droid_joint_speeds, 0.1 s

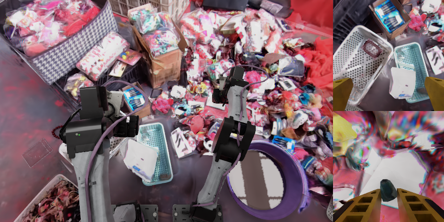R joints -18 137 117 -53 -9 -16, 511 -267 41, 30 6 -95, 0 -100 -7, 20. L joints 8 79 97 -82 5 10, 288 158 299, 45 -2 -89, -6 -100 0, 94. Camera 63 5 884, 41 -1 -91, 0 -100 1

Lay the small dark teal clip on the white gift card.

[0.00, 0.01, -0.09, 0.12, 0.00, 0.00, 0.84, 0.00, 0.00, 0.00, 0.00, 0.00, 0.00, 0.00]
